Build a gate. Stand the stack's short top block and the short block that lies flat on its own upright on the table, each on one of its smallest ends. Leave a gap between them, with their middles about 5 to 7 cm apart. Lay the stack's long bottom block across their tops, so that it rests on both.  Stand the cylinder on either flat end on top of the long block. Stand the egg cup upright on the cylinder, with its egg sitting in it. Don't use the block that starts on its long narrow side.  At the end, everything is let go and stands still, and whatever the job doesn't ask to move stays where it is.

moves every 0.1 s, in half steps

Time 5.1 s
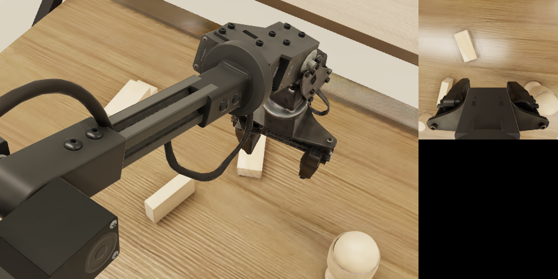C552 R514621339505598518411497545051

R500500504496498502500
R504500508492496502500
R499500518484490503500
R497502530478486503500
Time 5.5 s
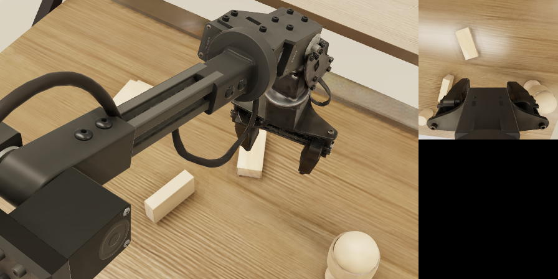C552 R513621341502599510409498542051

R494506538472484505500
R494508540470482507500
R494514542470482509500
R494518542468482506500
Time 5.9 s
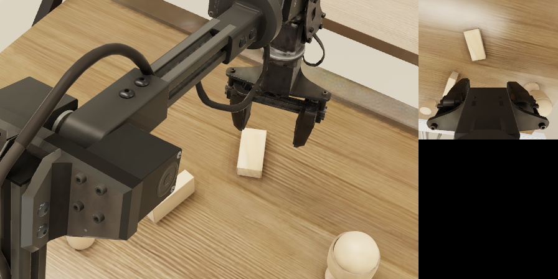C552 R512621347497599490405500533051

R494530542470480507500
R492540542468478508500
R494546536470482507500
R496546532476484505500
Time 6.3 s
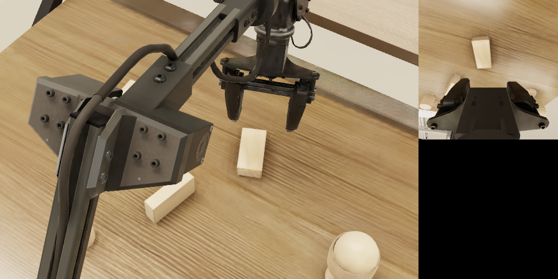C552 R511626354494596471403501522051

R497540524482486505500
R499536516486492503500
R500530510490494502500
R502526508494494500500
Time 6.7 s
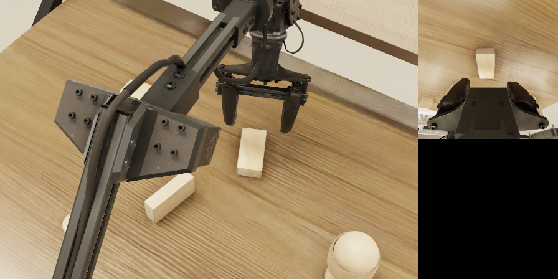C552 R510632357494592461401500516051

R502520506494494500500
R502516506494496500500
R502512504
R502514502
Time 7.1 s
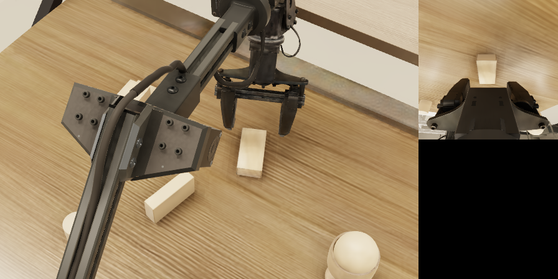C552 R510635358494591458401500515051

R502516500
R504512502
R504510500
R502508500
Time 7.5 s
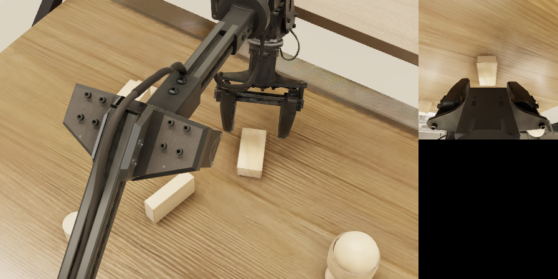C552 R509636358493590458401500515051

R502504500
hold
R504504500
hold
hold
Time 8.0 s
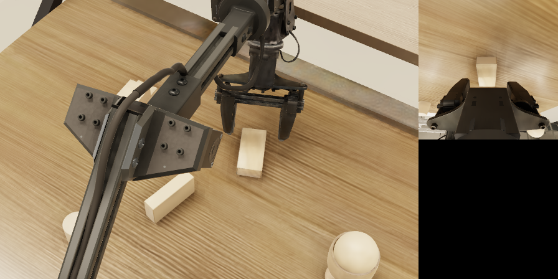C552 R510636358494590457401500515051

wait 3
R498506500
R498510502
R496514502
R496516500
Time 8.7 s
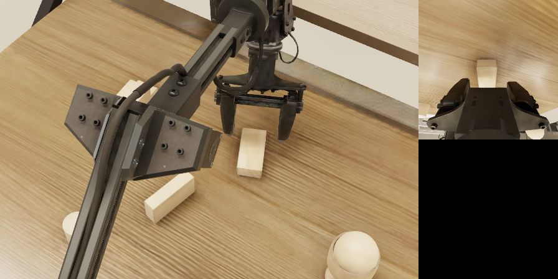C552 R510637359494590458401500514051

R494518500
R496516500
R496520498
R496522498
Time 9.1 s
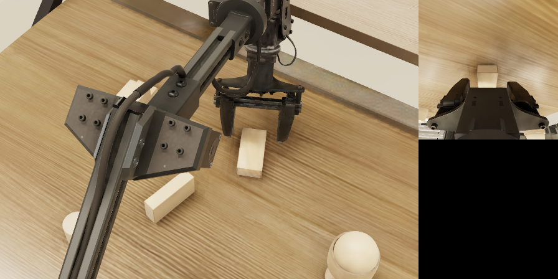C552 R509639359495591459401501513051

R496516496
R496510496
R496504498
R498504498
R496504498
R498502498
R498504498
R498504498
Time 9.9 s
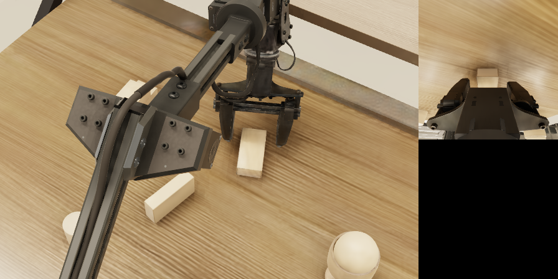C552 R509641359495591458401501513051

hold
hold
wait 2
R500500498500500500460
R500500498500500500460
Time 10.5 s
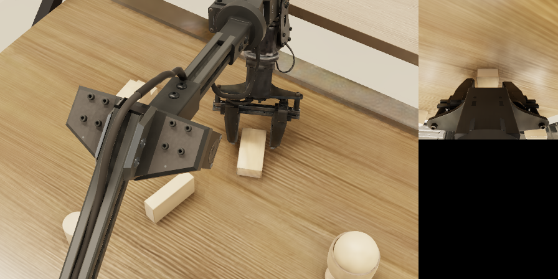C552 R509641359495590457401501513034

R502498500500500500462
R502498502500500500472
R500498502500500500472
R500500500500500502472
R500494496504502498490
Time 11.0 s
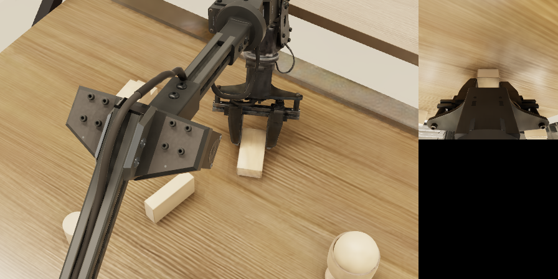C552 R509642359495590457401501513029

R498486494506504494490
R499470486515510489490
R499454480521512483490
R497444474525516479490
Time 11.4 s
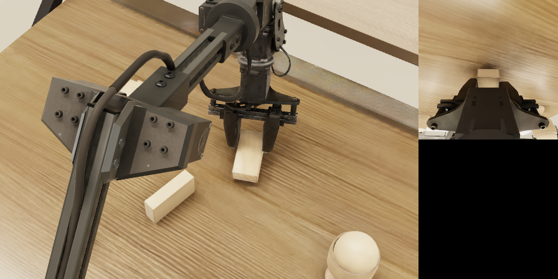C552 R508640356498593464402505519029

R499438474529518477490
R499448470529516477490
R499458470529516477490
R497472470527516477490
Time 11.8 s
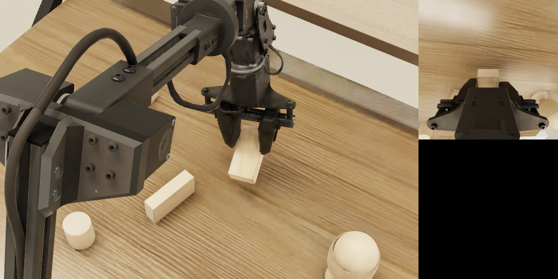C552 R508632350512598485408517536029

R497480470529518475490
R498486468527518477490
R495484472527514477490
R495486472527514477490
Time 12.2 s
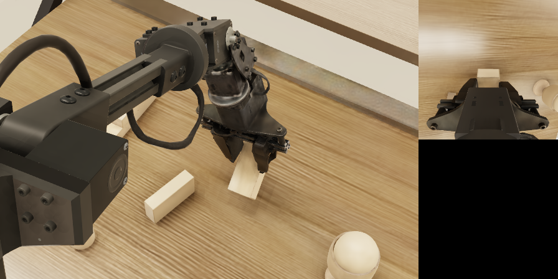C552 R508631345525597499417522551029

R495488470529516477490
R493490470527516477490
R495488470527516477490
R493490472527514477490
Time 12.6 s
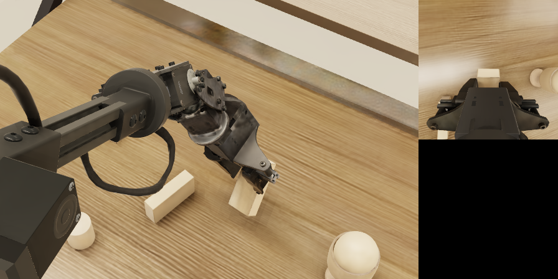C552 R508630339544589514431524568029

R493492472527514477490
R493492474527512477490
R491492472527514477490
R491492472525514479490
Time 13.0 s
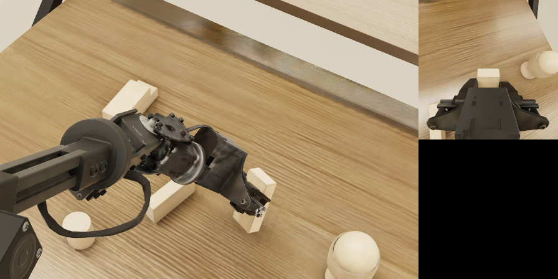C552 R508629333560577522443521580029

R491492474525512479490
R493492474525512477490
R493494472523514477490
R493496470523514477490
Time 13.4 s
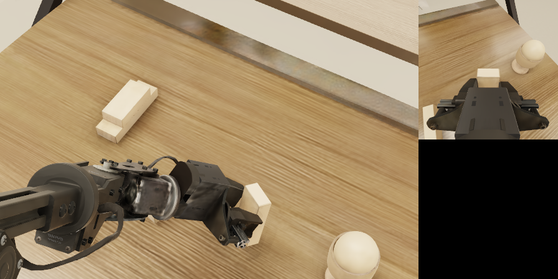C552 R507629328575560529457510590029

R493496474523512479490
R495496482513506487490
R495498488509506488490
R497500486513508487490
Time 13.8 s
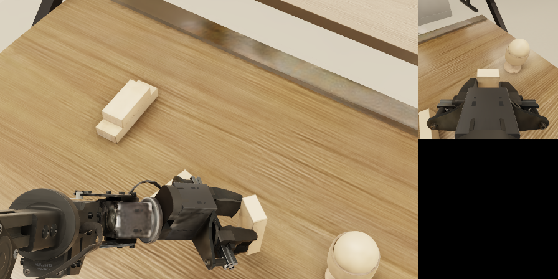C552 R506627324582549529465503593029

R497502488511504488490
R498510492504502492490
R498512494502502494490
R498512496
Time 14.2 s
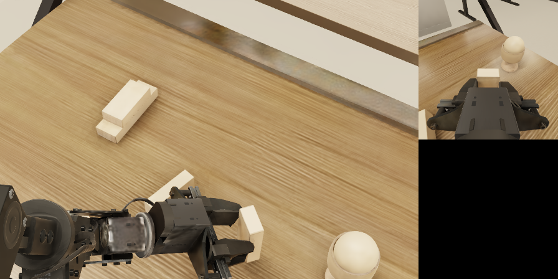C552 R505629322585543530468499595029

R500508498
R500506500
R500504500
hold
